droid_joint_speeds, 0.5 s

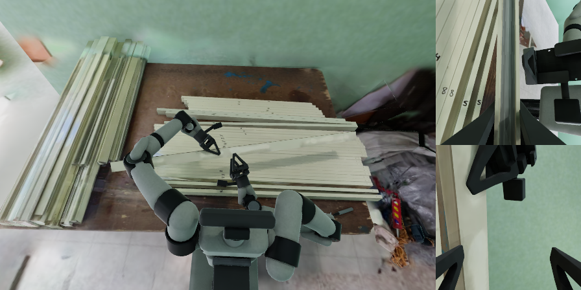R joints -7 53 -74 -140 -82 52 17, 356 -11 274, 90 36 24, -23 -7 97, 79. L joints -70 40 -68 -80 56 49 -82, 400 62 244, -46 -73 -50, -62 -14 77, 18. Camera -149 43 1185, 53 2 -85, 4 -100 0

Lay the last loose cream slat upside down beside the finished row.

[0.00, 0.00, 0.00, 0.00, 0.00, 0.00, 0.00, 0.12, 0.01, -0.07, -0.01, 0.07, 0.14, 0.35, -0.28, 1.00]
